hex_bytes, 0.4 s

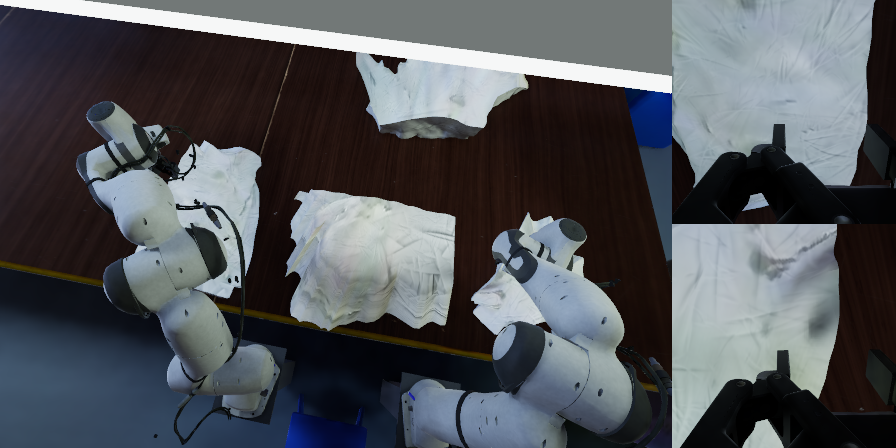R 598 1081 292, 0 100 -1, -85 1 53, 62. L -588 946 584, -4 100 9, -97 -6 23, 62. Camera 1218, 0 92 39, 100 0 0

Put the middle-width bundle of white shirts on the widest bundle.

80480481F8008008004D9690B40B557587668284DD
